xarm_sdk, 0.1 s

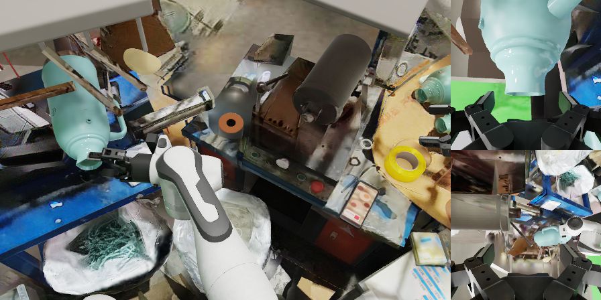R 537 -339 506, 30 80 -52, -94 35 0, 85. L 438 422 312, -2 100 -9, 4 -9 -100, 85. Camera 20 24 1147, 52 8 -85, 14 -99 0
right.set_servo_cartesian([536.6, -338.6, 506.0, -179.9, 58.7, -110.2])
right.set_gripper_position(850)
left.set_servo_cartesian([438.2, 421.5, 311.6, -95.1, -2.4, 1.1])
left.set_gripper_position(849)

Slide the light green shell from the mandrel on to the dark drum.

right.set_servo_cartesian([536.6, -338.8, 506.0, -179.9, 58.8, -110.2])
left.set_servo_cartesian([442.5, 433.4, 311.6, -94.5, -2.6, 0.6])
